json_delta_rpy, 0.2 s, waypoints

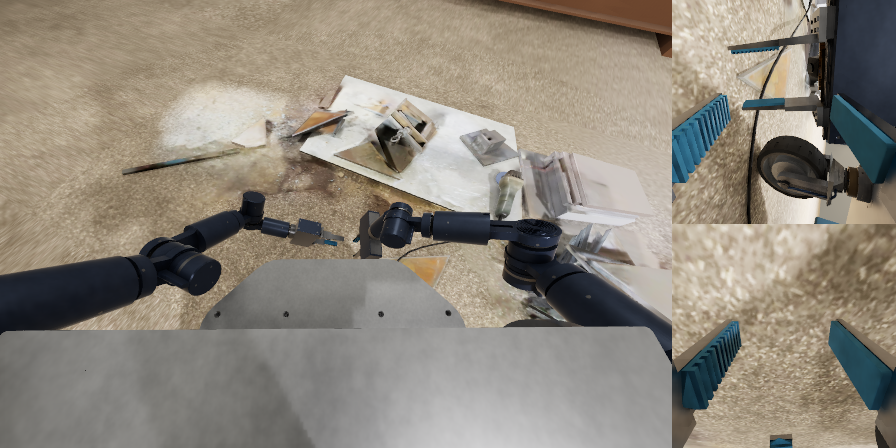R 438 -87 77, 0 31 -95, -100 4 1, 55. L 441 -13 141, -9 -94 -34, -9 -33 94, 62. Base. Camera 153 -2 879, 44 -1 -90, -1 -100 1

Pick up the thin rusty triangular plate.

{"right": {"position": {"x": 0.1, "y": 0.3, "z": 0.3}, "rotation": {"roll": -0.1, "pitch": 0.0, "yaw": -0.5}, "grip": 0.58}, "left": {"position": {"x": 0.1, "y": 0.1, "z": 0.0}, "rotation": {"roll": 0.6, "pitch": -0.3, "yaw": 0.2}}, "base": {"forward": 0.0, "left": 0.0, "turn_left": -2.3}}
